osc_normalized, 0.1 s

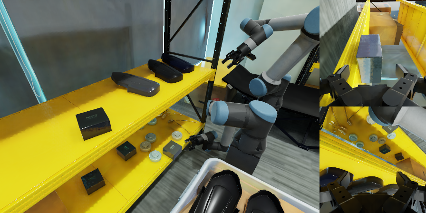R 304 -70 867, 53 47 -70, -67 74 0, 85. L 393 180 262, 42 91 1, 0 -1 100, 85. Camera -26 1004 1231, 53 -64 -55, -77 -64 0

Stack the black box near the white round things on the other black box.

[0.000, 0.000, 0.000, 0.000, 0.000, 0.000, -1.00, 0.009, 0.064, -0.003, 0.000, 0.000, 0.000, -0.99]
